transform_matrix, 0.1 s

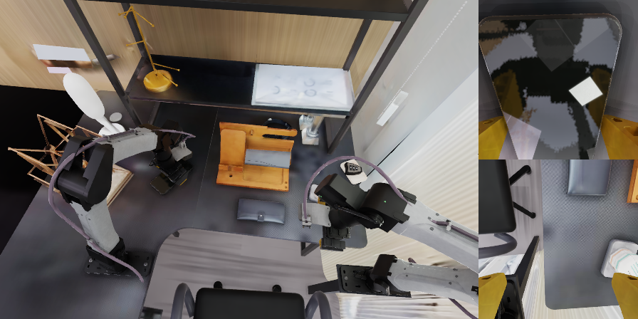R 125 -214 151, 10 18 -98, 99 -4 10, 93. L 327 296 15, -1 1 -100, -60 -80 0, 80. Camera -87 14 842, 51 3 -86, 6 -100 0
right matrix: 0.017 0.994 0.104 0.125 0.984 -0.035 0.176 -0.214 0.179 0.099 -0.979 0.151; gripper: 0.093
left matrix: 0.801 -0.598 -0.008 0.327 -0.598 -0.801 0.009 0.296 -0.011 -0.002 -1.000 0.015; gripper: 0.080

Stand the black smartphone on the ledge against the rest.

right matrix: 0.018 0.994 0.105 0.125 0.983 -0.037 0.177 -0.214 0.180 0.100 -0.979 0.151; gripper: 0.094
left matrix: 0.797 -0.604 -0.001 0.328 -0.604 -0.797 0.008 0.295 -0.006 -0.005 -1.000 0.017; gripper: 0.065
